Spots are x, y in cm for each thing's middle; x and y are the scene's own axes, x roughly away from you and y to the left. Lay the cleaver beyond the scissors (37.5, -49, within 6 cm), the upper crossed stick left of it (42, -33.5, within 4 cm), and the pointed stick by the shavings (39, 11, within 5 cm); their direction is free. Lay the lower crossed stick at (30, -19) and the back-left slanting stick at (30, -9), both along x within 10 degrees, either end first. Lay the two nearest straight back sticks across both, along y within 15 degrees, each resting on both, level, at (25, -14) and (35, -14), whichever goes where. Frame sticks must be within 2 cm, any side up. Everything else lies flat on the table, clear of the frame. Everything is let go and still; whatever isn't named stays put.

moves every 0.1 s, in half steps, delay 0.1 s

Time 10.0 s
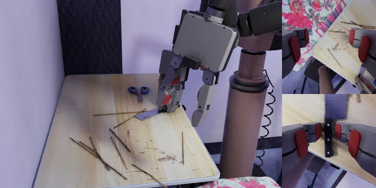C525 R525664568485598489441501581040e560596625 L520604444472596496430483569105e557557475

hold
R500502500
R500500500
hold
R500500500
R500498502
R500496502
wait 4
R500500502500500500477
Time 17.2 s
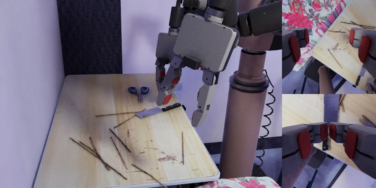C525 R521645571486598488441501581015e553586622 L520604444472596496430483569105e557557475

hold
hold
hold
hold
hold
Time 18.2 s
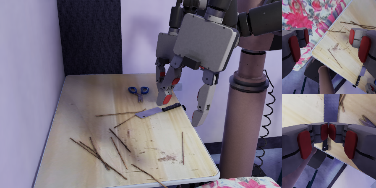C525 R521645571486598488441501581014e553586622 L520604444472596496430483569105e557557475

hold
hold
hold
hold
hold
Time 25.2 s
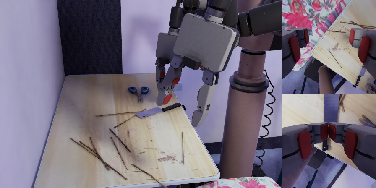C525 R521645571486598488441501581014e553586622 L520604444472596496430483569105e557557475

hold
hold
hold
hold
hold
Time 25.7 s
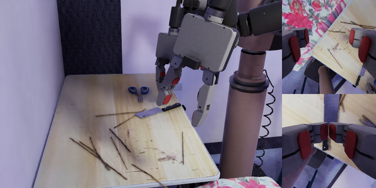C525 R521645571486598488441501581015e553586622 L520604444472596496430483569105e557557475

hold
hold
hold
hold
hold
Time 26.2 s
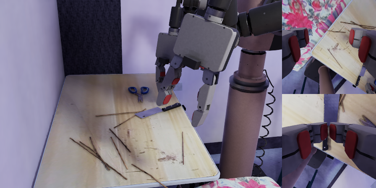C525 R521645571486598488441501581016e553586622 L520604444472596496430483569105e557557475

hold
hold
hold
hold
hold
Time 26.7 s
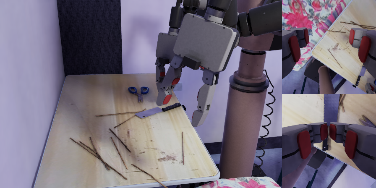C525 R521645571486598488441501581015e553586622 L520604444472596496430483569105e557557475

hold
hold
hold
hold
hold
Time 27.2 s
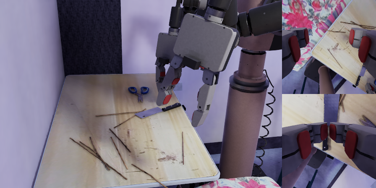C525 R521645571486598488441501581014e553586622 L520604444472596496430483569105e557557475

hold
hold
hold
hold
hold
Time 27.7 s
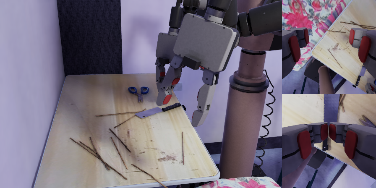C525 R521645571486598488441501581014e553586622 L520604444472596496430483569105e557557475

hold
hold
hold
hold
hold
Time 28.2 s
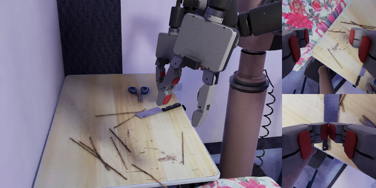C525 R521645571486598488441501581014e553586622 L520604444472596496430483569105e557557475

hold
hold
hold
hold
hold
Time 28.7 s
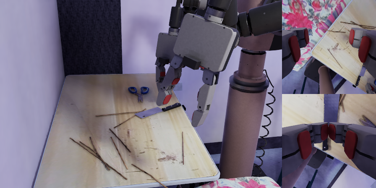C525 R521645571486598488441501581014e553586622 L520604444472596496430483569105e557557475

hold
hold
hold
hold
hold
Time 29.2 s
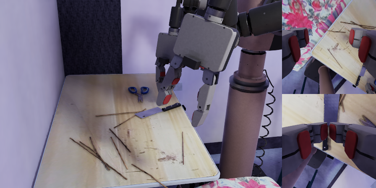C525 R521645571486598488441501581015e553586622 L520604444472596496430483569105e557557475

hold
hold
hold
hold
hold
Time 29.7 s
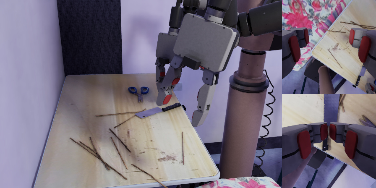C525 R521645571486598488441501581016e553586622 L520604444472596496430483569105e557557475

hold
hold
hold
hold
hold
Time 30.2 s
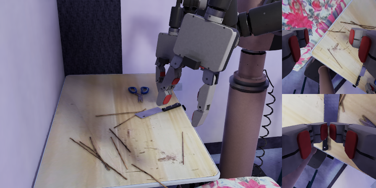C525 R521645571486598488441501581015e553586622 L520604444472596496430483569105e557557475

hold
hold
hold
hold
hold
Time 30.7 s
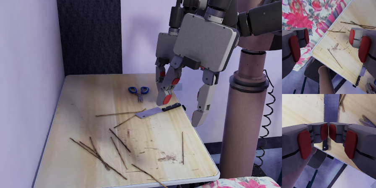C525 R521645571486598488441501581014e553586622 L520604444472596496430483569105e557557475

hold
hold
hold
hold
hold
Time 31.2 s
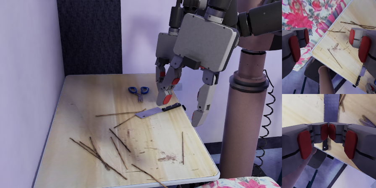C525 R521645571486598488441501581014e553586622 L520604444472596496430483569105e557557475

hold
hold
hold
hold
hold
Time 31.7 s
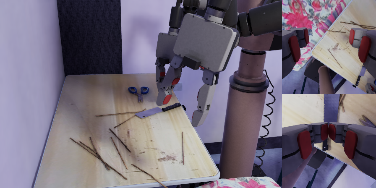C525 R521645571486598488441501581014e553586622 L520604444472596496430483569105e557557475

hold
hold
hold
hold
hold
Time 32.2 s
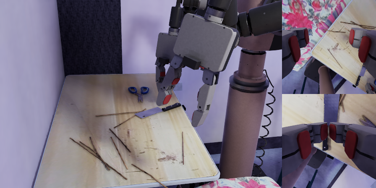C525 R521645571486598488441501581015e553586622 L520604444472596496430483569105e557557475

hold
hold
hold
hold
hold
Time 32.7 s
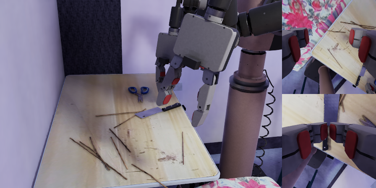C525 R521645571486598488441501581015e553586622 L520604444472596496430483569105e557557475

hold
hold
hold
hold
hold
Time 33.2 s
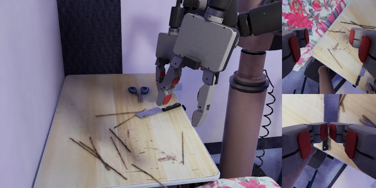C525 R521645571486598488441501581015e553586622 L520604444472596496430483569105e557557475

hold
hold
hold
hold
hold
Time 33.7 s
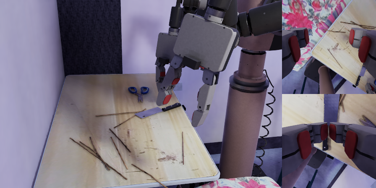C525 R521645571486598488441501581014e553586622 L520604444472596496430483569105e557557475

hold
hold
hold
hold
hold
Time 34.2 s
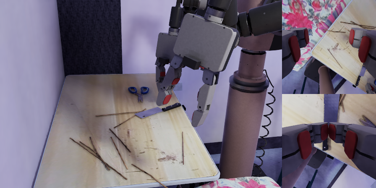C525 R521645571486598488441501581013e553586622 L520604444472596496430483569105e557557475

hold
hold
hold
hold
hold
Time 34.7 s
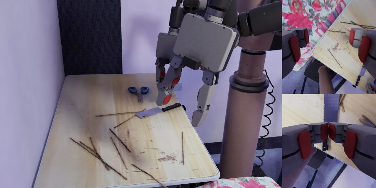C525 R521645571486598488441501581014e553586622 L520604444472596496430483569105e557557475

hold
hold
hold
hold
hold
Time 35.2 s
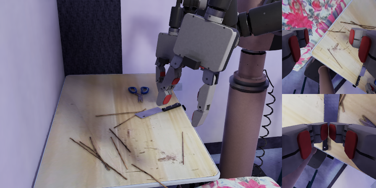C525 R521645571486598488441501581015e553586622 L520604444472596496430483569105e557557475

hold
hold
hold
hold
hold
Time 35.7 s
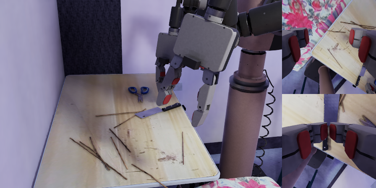C525 R521645571486598488441501581016e553586622 L520604444472596496430483569105e557557475

hold
hold
hold
hold
hold
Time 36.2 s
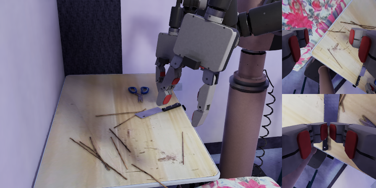C525 R521645571486598488441501581015e553586622 L520604444472596496430483569105e557557475

hold
hold
hold
hold
hold
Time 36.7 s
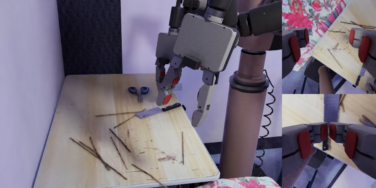C525 R521645571486598488441501581015e553586622 L520604444472596496430483569105e557557475

hold
hold
hold
hold
hold
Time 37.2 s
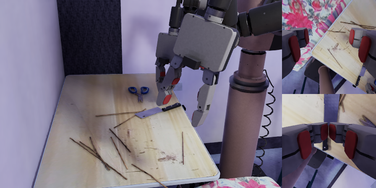C525 R521645571486598488441501581014e553586622 L520604444472596496430483569105e557557475

hold
hold
hold
hold
hold
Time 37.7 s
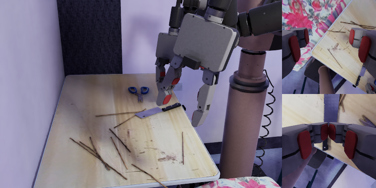C525 R521645571486598488441501581014e553586622 L520604444472596496430483569105e557557475

hold
hold
hold
hold
hold
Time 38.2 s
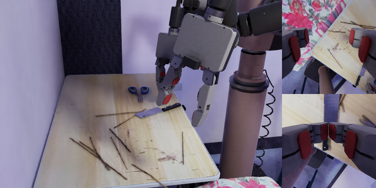C525 R521645571486598488441501581015e553586622 L520604444472596496430483569105e557557475

hold
hold
hold
hold
hold
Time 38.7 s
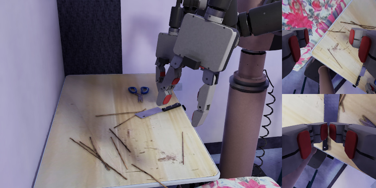C525 R521645571486598488441501581015e553586622 L520604444472596496430483569105e557557475

hold
hold
hold
hold
hold
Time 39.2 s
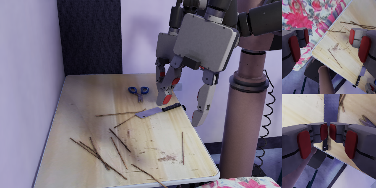C525 R521645571486598488441501581015e553586622 L520604444472596496430483569105e557557475

hold
hold
hold
hold
hold
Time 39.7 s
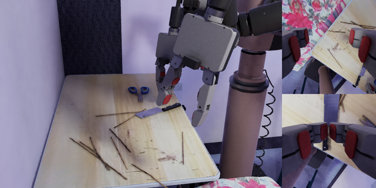C525 R521645571486598488441501581015e553586622 L520604444472596496430483569105e557557475

hold
hold
hold
hold
hold
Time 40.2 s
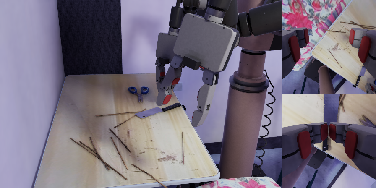C525 R521645571486598488441501581014e553586622 L520604444472596496430483569105e557557475

hold
hold
hold
hold
hold
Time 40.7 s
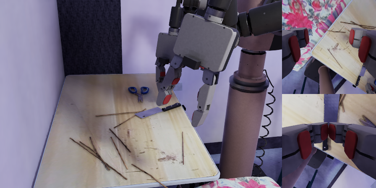C525 R521645571486598488441501581013e553586622 L520604444472596496430483569105e557557475

hold
hold
hold
hold
hold
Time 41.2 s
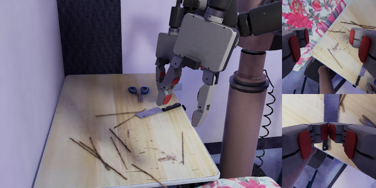C525 R521645571486598488441501581014e553586622 L520604444472596496430483569105e557557475

hold
hold
hold
hold
hold
